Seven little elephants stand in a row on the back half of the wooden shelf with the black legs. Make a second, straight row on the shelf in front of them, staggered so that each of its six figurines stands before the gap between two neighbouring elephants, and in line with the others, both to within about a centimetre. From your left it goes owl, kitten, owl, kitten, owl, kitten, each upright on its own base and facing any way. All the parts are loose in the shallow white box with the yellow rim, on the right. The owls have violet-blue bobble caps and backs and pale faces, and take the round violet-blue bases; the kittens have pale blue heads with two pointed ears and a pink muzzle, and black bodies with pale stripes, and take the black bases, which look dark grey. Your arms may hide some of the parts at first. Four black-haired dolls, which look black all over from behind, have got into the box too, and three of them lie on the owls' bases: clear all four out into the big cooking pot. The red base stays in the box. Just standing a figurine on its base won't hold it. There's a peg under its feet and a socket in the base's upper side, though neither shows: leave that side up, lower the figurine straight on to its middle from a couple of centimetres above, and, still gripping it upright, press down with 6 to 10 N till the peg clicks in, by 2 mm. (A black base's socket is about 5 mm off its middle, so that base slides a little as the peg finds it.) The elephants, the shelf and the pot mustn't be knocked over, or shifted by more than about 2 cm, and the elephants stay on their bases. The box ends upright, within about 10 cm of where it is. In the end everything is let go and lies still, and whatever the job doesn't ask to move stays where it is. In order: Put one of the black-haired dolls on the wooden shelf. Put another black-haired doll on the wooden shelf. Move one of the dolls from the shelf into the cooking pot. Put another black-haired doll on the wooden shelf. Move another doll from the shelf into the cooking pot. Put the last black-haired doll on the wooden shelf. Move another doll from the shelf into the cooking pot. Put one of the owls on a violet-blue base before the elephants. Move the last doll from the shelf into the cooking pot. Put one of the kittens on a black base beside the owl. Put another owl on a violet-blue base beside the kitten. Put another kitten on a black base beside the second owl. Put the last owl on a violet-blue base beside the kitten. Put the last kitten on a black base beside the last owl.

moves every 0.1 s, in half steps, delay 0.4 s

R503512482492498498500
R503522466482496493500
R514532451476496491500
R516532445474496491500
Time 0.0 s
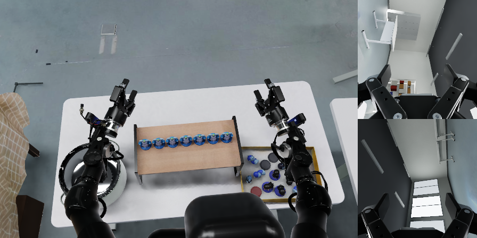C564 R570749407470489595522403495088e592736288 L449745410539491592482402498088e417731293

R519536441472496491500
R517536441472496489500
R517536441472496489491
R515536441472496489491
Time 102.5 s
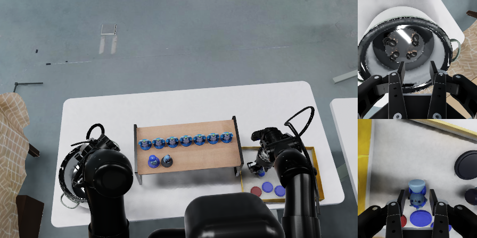C564 R575814339504600492403502476042e571703306 L412771326474596502435484426044e453659296

R502442508e514446495
R504476510e514480497
R502496502
hold
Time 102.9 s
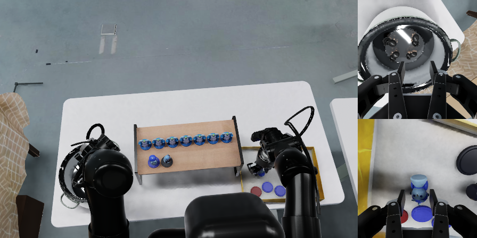C564 R575811337504599491403501475042e571701306 L412771326474596502435484426044e453659296

hold
hold
hold
R500498498512498503500
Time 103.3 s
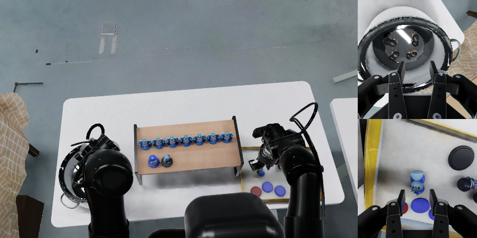C564 R575806338504600492403502475042e572694306 L412771326474596502435484426044e453659296

R500498494522498507500
R500492490528498509500
R502490492532498507500
R505490488532500507505
R506490490532500509505
R507492488534498509505
R507492486534498509500
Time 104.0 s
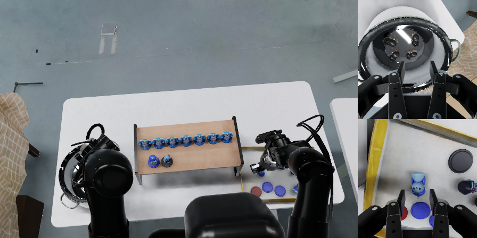C564 R575806338500600506404502474042e576688304 L412771326474596502435484426044e453659296

R507494484532500509500
R507498482532500509500
R505502484516500505500
R507506486e516506495
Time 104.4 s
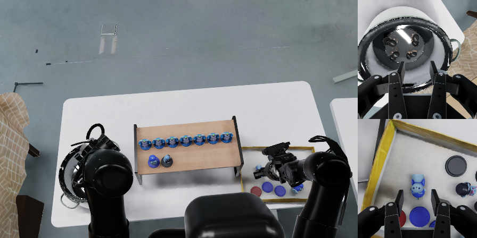C564 R575804337492594534404503472048e584683300 L412771326474596502435484426044e453659296

Re510502494
hold
hold
hold
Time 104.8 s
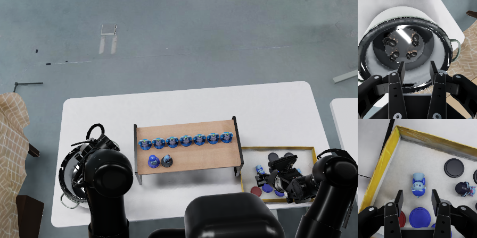C564 R576804334488586549404503471048e590685298 L412771326474596502435484426044e453659296

hold
R498518504500502500500
R498536510500504500500
R496546508500504500500
R496546506500504500500
R496536504
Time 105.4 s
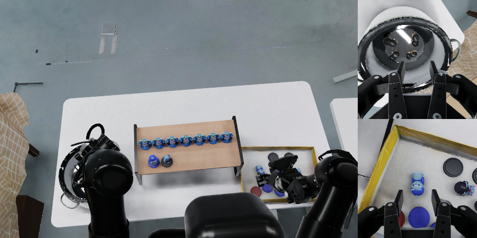C564 R576804335488586550404503472048e591686298 L412771326474596502435484426044e453659296

R498526502
R498514500500500500464e510514496
R496504500500500500464e510506496
R502500500500502500476
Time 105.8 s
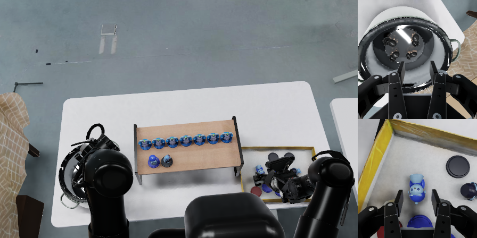C564 R576812337490586550403503475048e590694300 L412771326474596502435484426044e453659296

R502500500500500500483
R500500500500500500483
R500500500500500500483
R502466490
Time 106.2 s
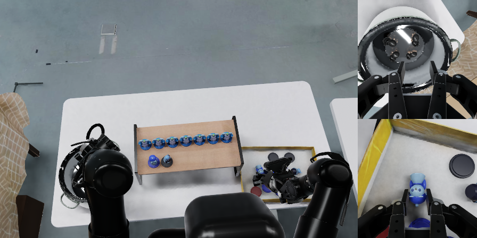C564 R575814337490586550403503475031e591696300 L412771326474596502435484426044e453659296

R505430482
R504444494
R502476508
R502496504
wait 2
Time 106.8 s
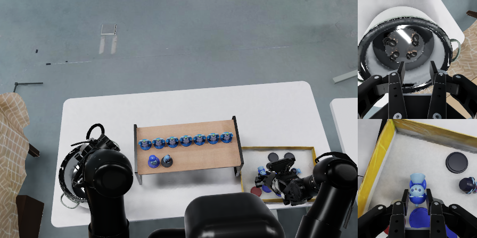C564 R576807334490586550403503475031e592690299 L412771326474596502435484426044e453659296

R507496486502500510490
R509494472505500522490
R516496465505502530490
R517496467505502532490
R519498481503504518490e556518456
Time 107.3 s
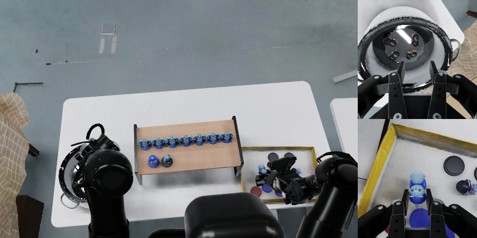C564 R576806334488585551403502475031e593688297 L412771326474596502435484426044e453659296

R517502483503504520490e554524452
R509498484507502532490
R519504483503502520490
R515504485501502516490
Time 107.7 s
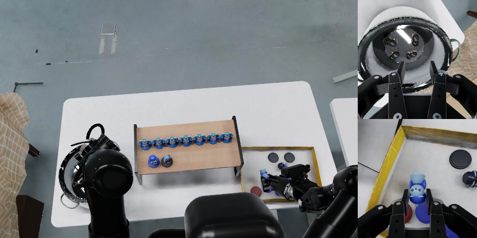C564 R577804329471579553405484473031e604691290 L412771326474596502435484426044e453659296

R505498488503500526490
R511502486501500522490e532534459
R513508489475530533490e532524453
R512506491452562550490
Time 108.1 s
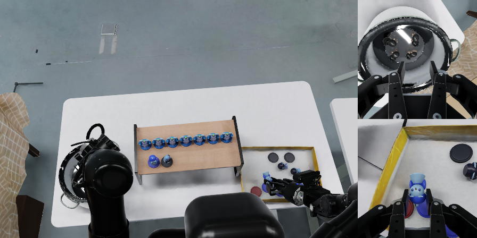C564 R578804326458572556409469472031e612696283 L412771326474596502435484426044e453659296

R506504492446570556490
R500502494446570556490
R500500496446568556490e517510467
R500502494446568556490e517512467
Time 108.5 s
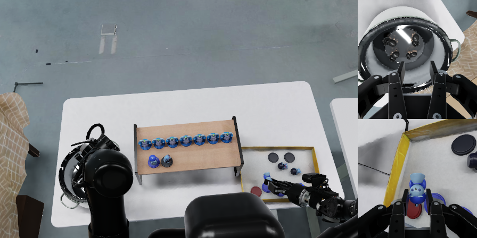C564 R579803325450566556417445491031e617701276 L412771326474596502435484426044e453659296

R506506490446570556490
R500504490446568556490
R498502496446568556490
R498500498446568556490
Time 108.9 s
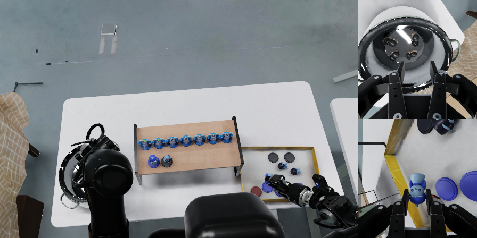C564 R578803326450568554458426553031e620703271 L412771326474596502435484426044e453659296

R496500498448566556490
R496498498448566556490
R498498492470536545490
R501496486495506532490
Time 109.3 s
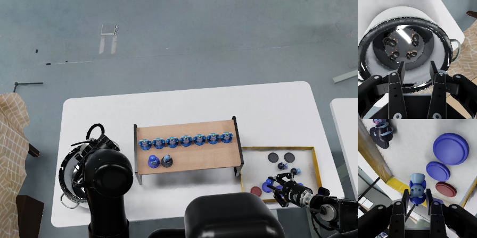C564 R579803325450569552524453585031e621703268 L412771326474596502435484426044e453659296

R509506484499498520490
R502508490500498510490
R500506496
hold
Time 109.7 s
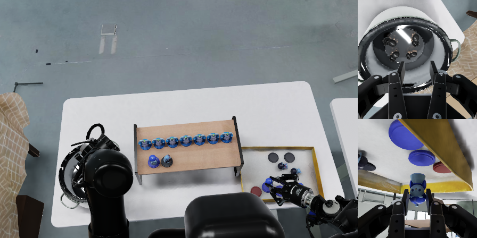C564 R579802324443564552562493578031e622704267 L412771326474596502435484426044e453659296

hold
hold
hold
hold
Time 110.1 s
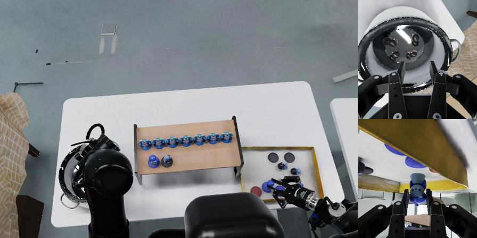C564 R580803323439560551562497578031e622707267 L412771326474596502435484426044e453659296

hold
R498504500
R498510500498500498490
R498514500
R500516502
R500512500
R500508498
R500506500
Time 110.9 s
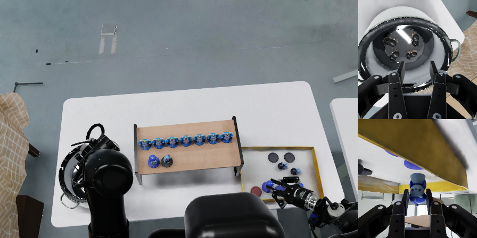C564 R579804323439561551562497578031e621708268 L412771326474596502435484426044e453659296

R500506500
R500504500
R500504500
R500504500
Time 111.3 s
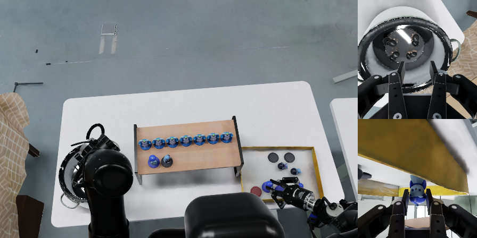C564 R579806323439561551562497578031e621710268 L412771326474596502435484426044e453659296

R500504500
R500504500
R500504500
R500506500
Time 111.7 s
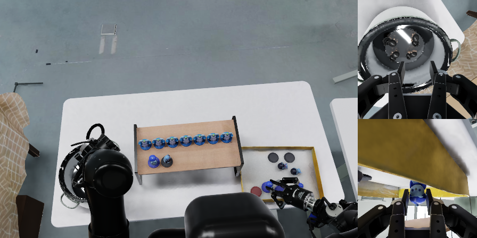C564 R579807323439561551562497578031e621710269 L412771326474596502435484426044e453659296

R500506498
R500506498e502508490
R500506498e502508490
R506508494
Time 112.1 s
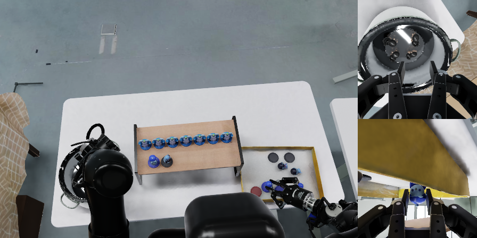C564 R579807323439561551562497578031e620711269 L412771326474596502435484426044e453659296

R506508494
R500500500500500500490
hold
hold
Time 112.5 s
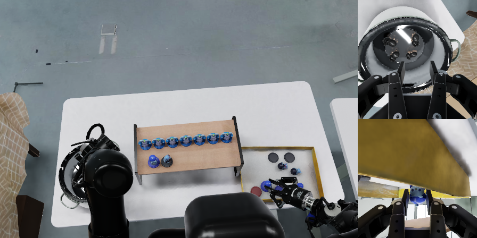C564 R578808324438560551562497578031e621712268 L412771326474596502435484426044e453659296

hold
R500456500
R500412500
R508428508
R510472506
R502496500
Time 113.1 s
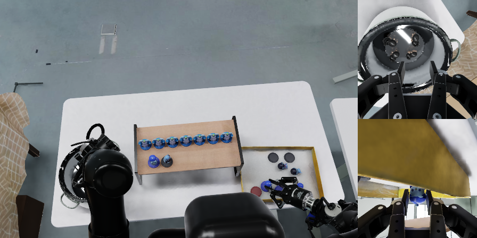C564 R578807323438560551562497579031e621711267 L412771326474596502435484426044e453659296

hold
hold
hold
R476480499500498500490
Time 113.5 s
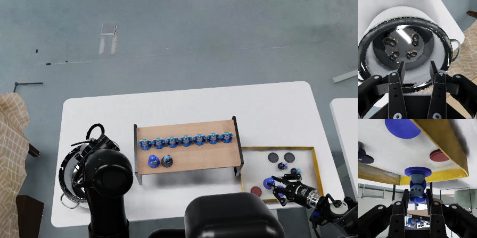C564 R578797324438560551562497578031e623703263 L412771326474596502435484426044e453659296

R450462498500496500490
R432442501502494502490
R424434503502494502490
R420430505504492500490
R418428504504492500490
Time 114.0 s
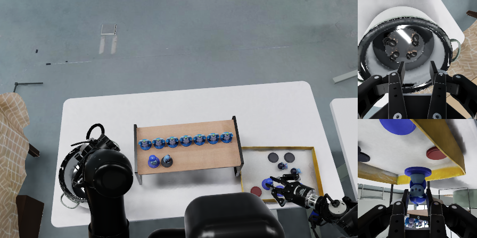C564 R575795323438561550561497579031e623701263 L412771326474596502435484426044e453659296

R416428504504492502490
R416428502502492502490
R416434502502492500490
R416436504504492500490
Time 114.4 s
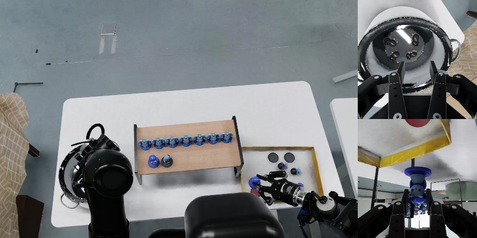C564 R560783322436561547557498582031e624695261 L412771326474596502435484426044e453659296

R420452508502492502490
R425466513502490502490
R450482508502492500490
R451492512502494500490
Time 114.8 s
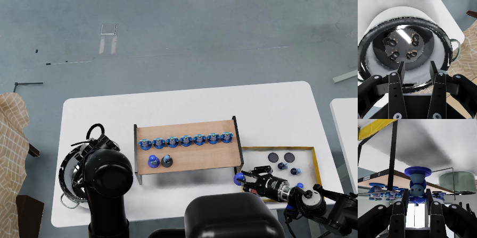C564 R543770322434561544554497584031e623692262 L412771326474596502435484426044e453659296

R443500522500494502490
R433502527500490502490
R433506529500490500490
R431506529502492500490e461530558
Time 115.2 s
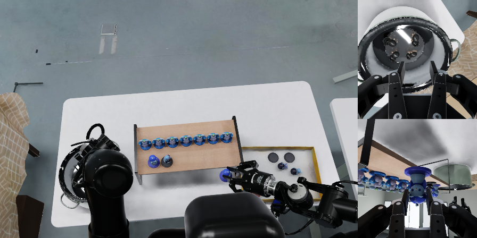C564 R531764325432560541550497587031e620693270 L412771326474596502435484426044e453659296

R431506527500492500490e460532552
R433512523498492502490
R433510525500490502490
R433508525498490500490
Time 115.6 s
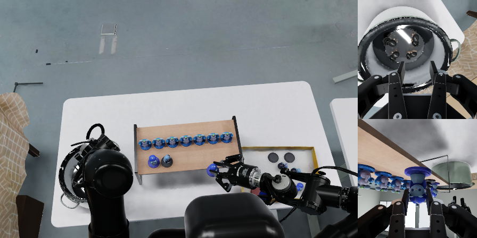C564 R519765331430560538546497589031e613696281 L412771326474596502435484426044e453659296

R437504525500492500490
R457500514
R466502511500494502490
R465502515
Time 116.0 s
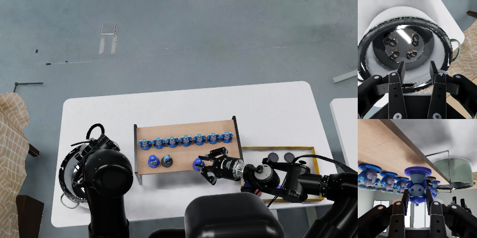C564 R506767336428560534541497591031e605701291 L412771326474596502435484426044e453659296

R469500513500496500490
R474502509500494500490
R477502511500494500490
R482500507
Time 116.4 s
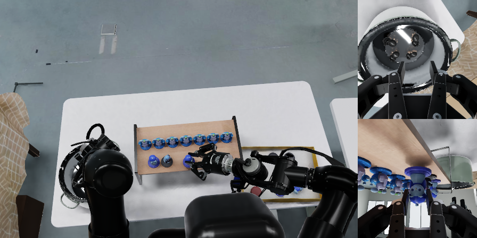C564 R498768340426560531537497593031e598703296 L412771326474596502435484426044e453659296

R486502503500496502490
R488506503
R494508504
R496512500
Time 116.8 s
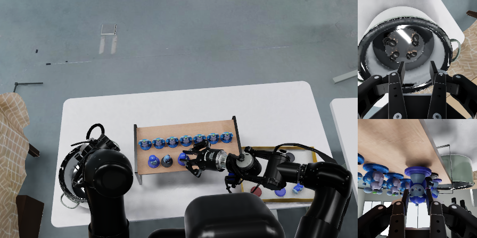C564 R494769342425560529534497594031e594704299 L412771326474596502435484426044e453659296

R498514498
R498516498
R498510500
R498504500
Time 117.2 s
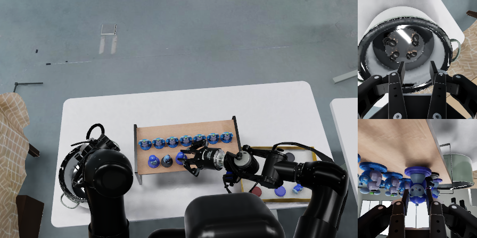C564 R492769343425559528533497594031e592705300 L412771326474596502435484426044e453659296

hold
hold
R500502498500498500514
R500502498500498500513
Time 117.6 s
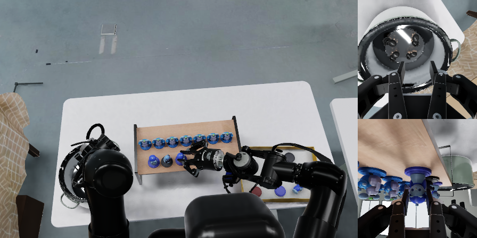C564 R492771343425559528533497594031e592706300 L412771326474596502435484426044e453659296

R500502500500500500510
hold
hold
hold
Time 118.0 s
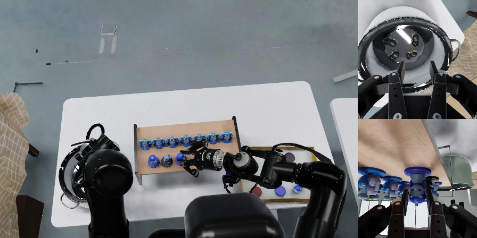C564 R492771343424559527532497595032e592706300 L412771326474596502435484426044e453659296

hold
R512476497
R524452493
R540442496502498496500
R552450498502498492500
R562466503503498488500
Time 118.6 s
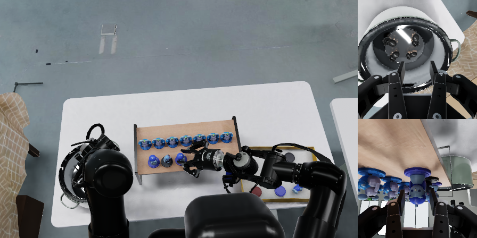C564 R492771342424560527532498595042e592705299 L412771326474596502435484426045e453659296

R568478505501496488500
R574490505501494486500
R576494509503496484500
R576494509501496484500
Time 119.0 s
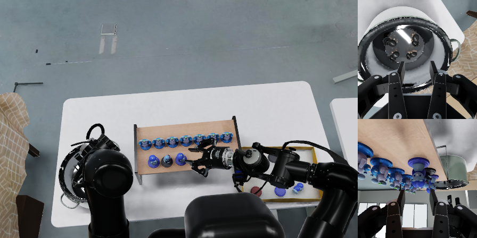C564 R500763341426563526530497595042e599698296 L412771326474596502435484426045e453659296

R576494507501496486500
R576494509503496486500
R576496507501496484500
R574496507501496484500
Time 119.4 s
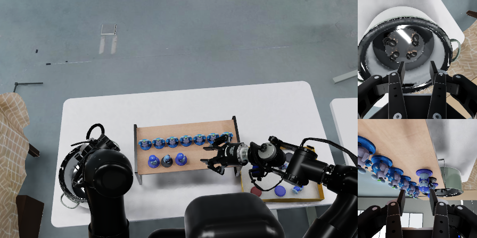C564 R514762340432570522525494597042e604692290 L412771326474596502435484426045e453659296

R574494507501496486500
R574496507501496486500
R572498507503496484500
R568508507503496484505
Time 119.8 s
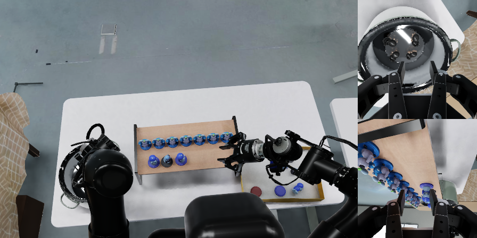C564 R529762341439577518520492598042e608688285 L412771326474596502435484426045e453659296

R564516505501496486505
R560528503499494486500
R558536505501494486500
R552534506503494486500
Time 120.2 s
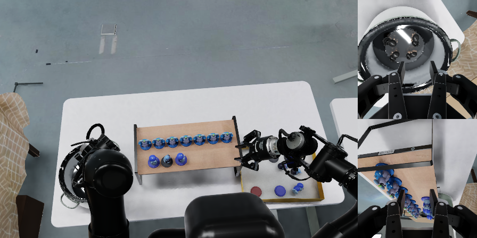C564 R544763341448584516515490598043e610685282 L412771326474596502435484426045e453659296

R552538502501494486500
R552542502499494484500e485496515
R552542504499494484500
R550542504501494484500
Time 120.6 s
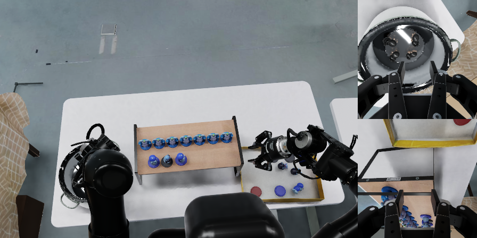C564 R557770342456589514510489599047e609683282 L412771326474596502435484426045e453659296

R554546500499494486500
R554546498499494486500
R556548498499494484500e479504521
R552546498499494484500e475504525
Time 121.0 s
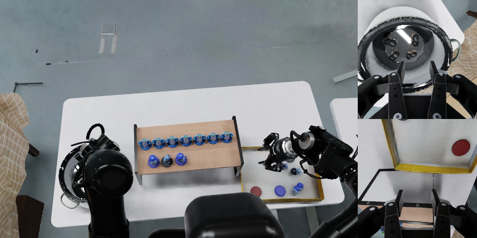C564 R568778342466593512504488599047e607683284 L412771326474596502435484426045e453659296

R550540506501492484500
R548540506501494486500
R548542498499496488500
R536534498498496492500
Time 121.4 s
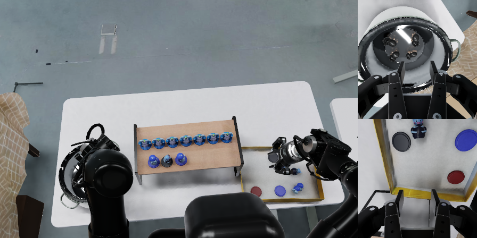C564 R581788341476597510499489599047e605686287 L412771326474596502435484426045e453659296

R530530497498498494500e483510517
R526524499500498494500e479506517
R518516505500496494500
R512510507
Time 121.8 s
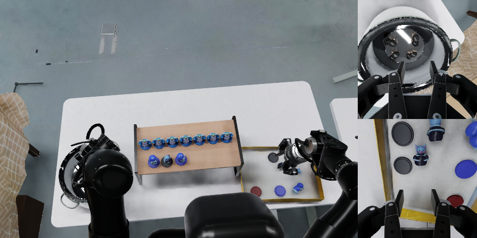C564 R590796342485598510493489599047e603689291 L412771326474596502435484426045e453659296

R512512499
R512512497500498498500
R512510499500498496500e486502509
R512510499e483502513
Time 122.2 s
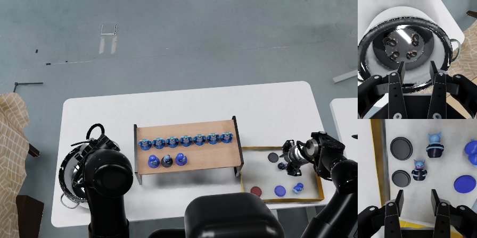C564 R595800343488599509491490599047e601691293 L412771326474596502435484426045e453659296

R506506504
R504502506
hold
hold
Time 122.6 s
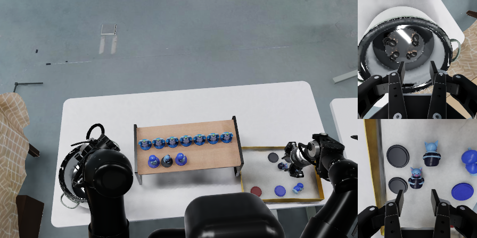C564 R598803342490599509491491599047e600692294 L412771326474596502435484426045e453659296

hold
hold
R498518500
R496538500
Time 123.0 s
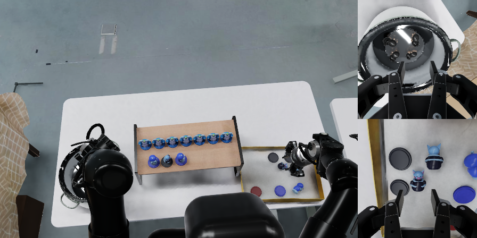C564 R599803343490599509490490599047e599693295 L412771326474596502435484426045e453659296

R494548500
R496548500498500498500
R496536500
R496526500
R498512502500500500465
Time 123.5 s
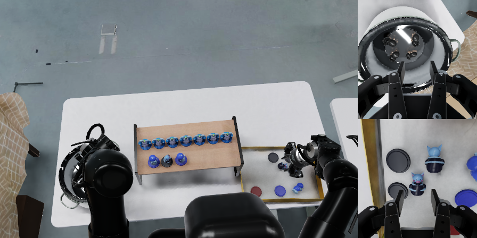C564 R599808343490599509490490599047e598697296 L412771326474596502435484426045e453659296

R498504502502500500465
R498500502502500502477
R498500502500500502481
R500500502500500500481e492498506
